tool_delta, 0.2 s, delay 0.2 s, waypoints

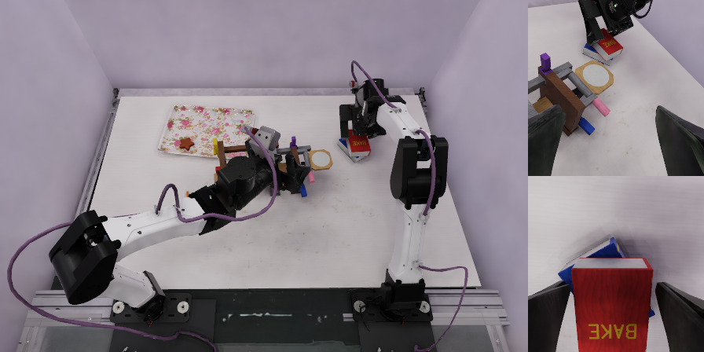R 304 896 714, -3 87 50, 100 0 7, 78. L 71 706 478, 67 10 74, 72 -34 -60, 86. Camera 952, 0 85 53, 100 0 0

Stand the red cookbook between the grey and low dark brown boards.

R501500499500499499496 L499500501500500500501
